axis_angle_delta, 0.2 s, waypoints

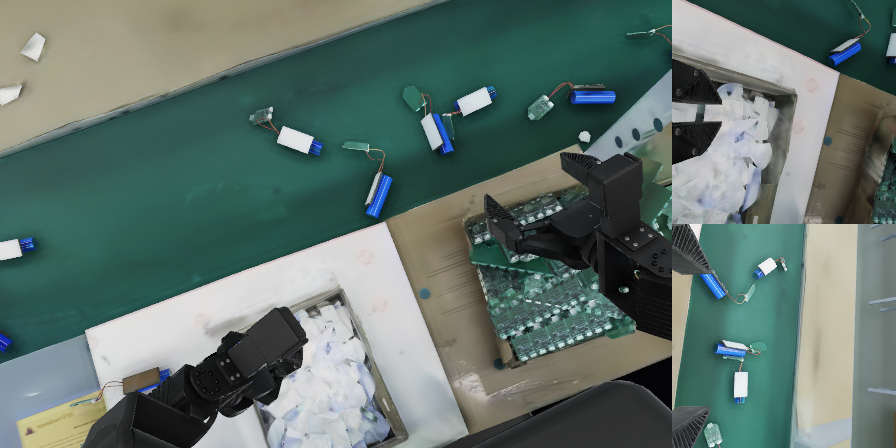R 368 -213 211, 79 16 -60, 17 -98 -3, 108. L 267 135 118, 15 -47 -87, -96 -29 -1, 17. Camera 192 94 1030, 22 -8 -97, -33 -94 0

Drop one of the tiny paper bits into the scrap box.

left position: -1.2 -0.8 -0.5; rotation: -0.47 -0.10 -0.88 1.1; gripper: 1.1
